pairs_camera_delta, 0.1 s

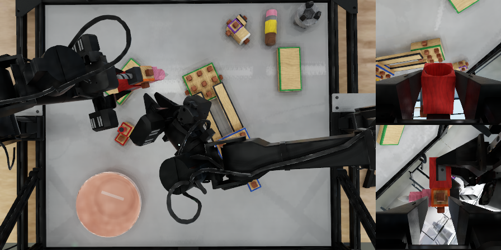R -74 -56 505, -61 -73 31, -60 17 -78, 27. L -145 -95 542, 60 -19 78, -22 -97 -6, 38. Camera 716, -1 -1 -100

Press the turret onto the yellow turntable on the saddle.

R: position x=+0 y=+0 z=+0 rotation rx=+0.0 ry=-0.1 rz=+0.0 grip=+1 | L: position x=+0 y=+2 z=+4 rotation rx=-2.2 ry=+0.0 rz=-2.0 grip=-38
